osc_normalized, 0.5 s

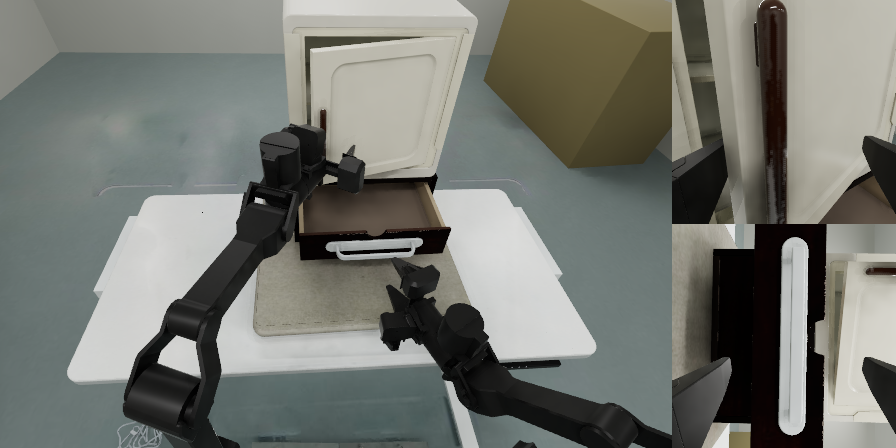R 326 -57 198, 90 44 -3, 2 2 100, 84. L 495 72 390, 90 -43 0, -43 -90 -1, 80. Camera -101 74 778, 70 -2 -71, 0 -100 3

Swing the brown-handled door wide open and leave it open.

[0.000, 0.000, 0.000, 0.000, 0.000, 0.000, -1.00, -0.171, -0.075, 0.003, 0.000, 0.000, 0.000, -0.86]
